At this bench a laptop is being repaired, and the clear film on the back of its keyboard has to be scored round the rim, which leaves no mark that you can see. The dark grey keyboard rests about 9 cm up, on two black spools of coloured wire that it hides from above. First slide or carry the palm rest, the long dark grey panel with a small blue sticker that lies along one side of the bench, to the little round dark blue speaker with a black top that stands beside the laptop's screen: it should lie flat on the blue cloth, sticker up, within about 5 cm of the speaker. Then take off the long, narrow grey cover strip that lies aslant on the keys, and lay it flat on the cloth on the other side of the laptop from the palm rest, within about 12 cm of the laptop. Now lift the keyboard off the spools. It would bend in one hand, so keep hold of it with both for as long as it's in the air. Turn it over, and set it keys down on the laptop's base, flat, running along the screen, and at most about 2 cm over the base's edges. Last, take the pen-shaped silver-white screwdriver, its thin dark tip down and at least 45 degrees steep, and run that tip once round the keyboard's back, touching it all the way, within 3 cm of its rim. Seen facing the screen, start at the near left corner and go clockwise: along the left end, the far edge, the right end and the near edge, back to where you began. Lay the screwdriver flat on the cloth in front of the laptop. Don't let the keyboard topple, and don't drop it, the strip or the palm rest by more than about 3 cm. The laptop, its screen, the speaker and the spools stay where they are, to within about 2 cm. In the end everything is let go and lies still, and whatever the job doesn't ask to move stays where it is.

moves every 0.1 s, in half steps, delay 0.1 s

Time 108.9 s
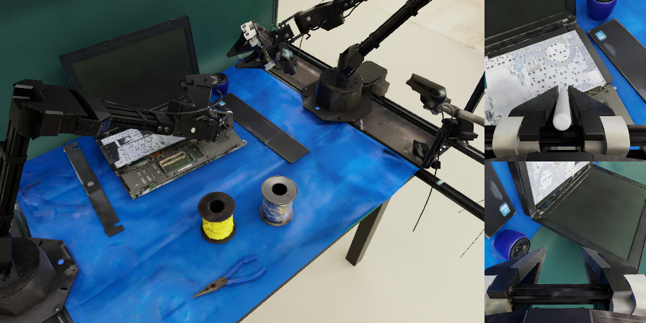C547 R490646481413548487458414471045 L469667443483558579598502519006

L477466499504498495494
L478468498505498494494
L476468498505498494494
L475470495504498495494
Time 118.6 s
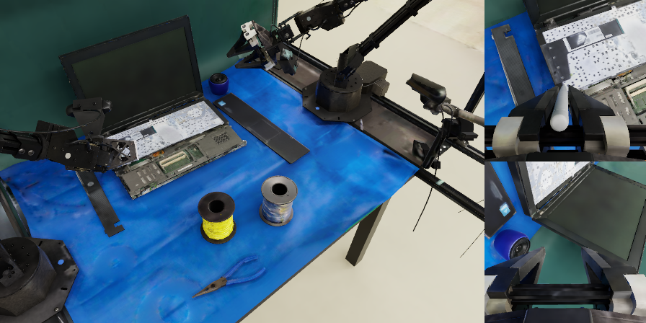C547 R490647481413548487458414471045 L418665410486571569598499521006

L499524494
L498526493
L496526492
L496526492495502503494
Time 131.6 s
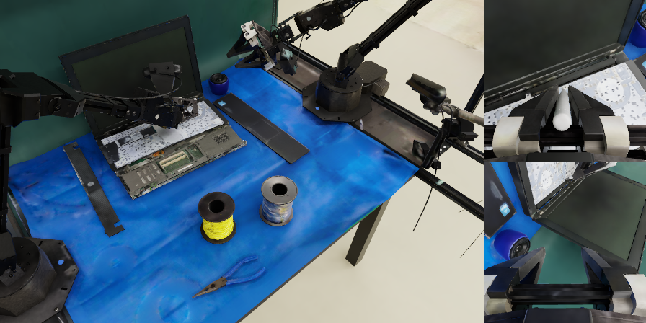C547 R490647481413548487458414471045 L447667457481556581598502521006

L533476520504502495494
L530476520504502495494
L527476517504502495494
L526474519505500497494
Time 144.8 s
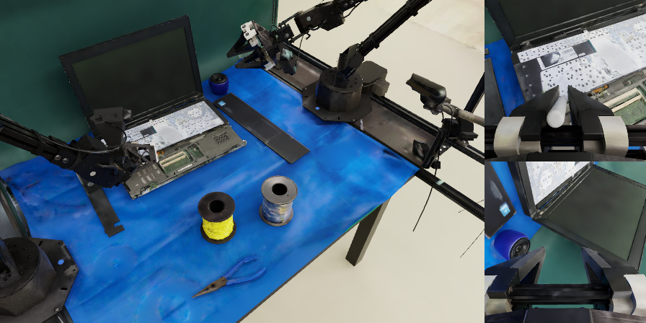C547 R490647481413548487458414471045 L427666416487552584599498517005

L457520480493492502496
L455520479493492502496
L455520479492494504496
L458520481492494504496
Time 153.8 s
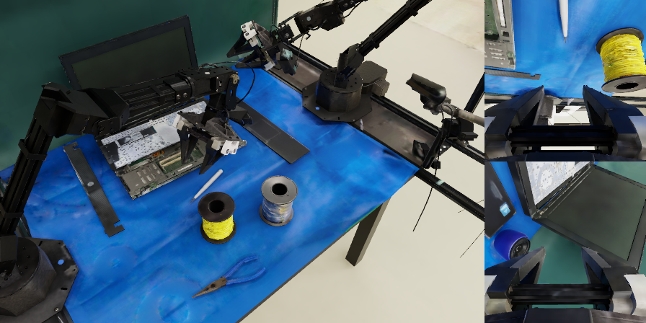C547 R490647481413548487458414471045 L470658393465581453579499439043

done
